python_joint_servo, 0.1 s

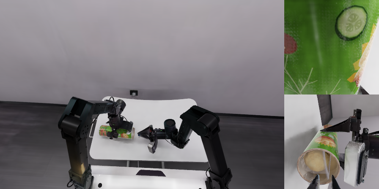R joints 40 128 37 73 -45 -100, 251 55 97, 7 97 -21, 10 21 97, 15. L joints -20 108 61 -44 -1 79, 283 199 56, -6 1 -100, -98 16 6, 69. Camera -113 57 886, 64 -1 -77, 1 -100 2
right.servo_j([0.700, 2.233, 0.641, 1.280, -0.787, -1.747])
right.gripper.move(0.015)
left.servo_j([-0.348, 1.884, 1.065, -0.761, -0.021, 1.371])
left.gripper.move(0.069)

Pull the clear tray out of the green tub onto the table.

right.servo_j([0.726, 2.249, 0.667, 1.290, -0.746, -1.777])
right.gripper.move(0.014)
left.servo_j([-0.329, 1.866, 1.058, -0.794, -0.002, 1.369])
left.gripper.move(0.027)
